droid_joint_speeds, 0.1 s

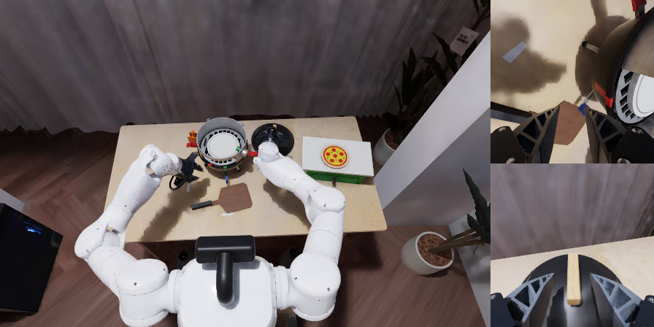R joints -27 -66 5 -59 93 2 -45, 698 -182 100, 85 -17 -49, -19 -98 0, 41. L joints 47 -44 -46 -92 -162 11 72, 486 137 130, 24 -45 -86, 70 -53 47, 27. Camera -100 -43 1224, 50 -1 -87, -3 -100 -1

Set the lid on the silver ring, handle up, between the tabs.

[0.00, 0.00, 0.00, 0.00, 0.00, 0.00, 0.00, 0.51, 0.01, 0.00, 0.00, 0.00, 0.00, 0.00, 0.00, 0.69]
